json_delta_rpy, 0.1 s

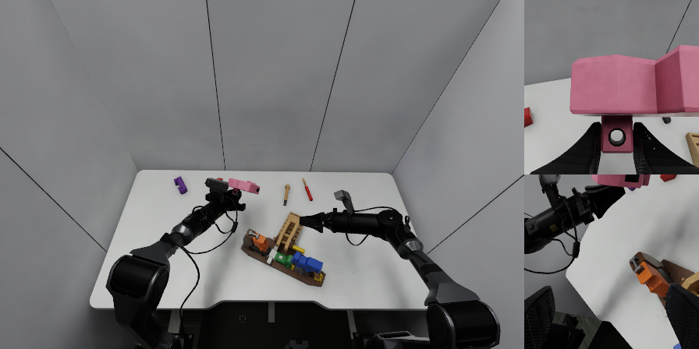R 303 -97 270, 29 87 -41, 47 -50 -73, 78. L 452 134 190, 78 -43 -45, -40 -90 17, 20. Camera -101 59 970, 63 -2 -77, 0 -100 2

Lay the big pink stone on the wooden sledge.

{"right": {"grip": 0.79}, "left": {"position": {"x": -3.5, "y": -5.7, "z": 1.2}, "rotation": {"roll": 0.5, "pitch": -0.6, "yaw": -1.7}, "grip": 0.00}}
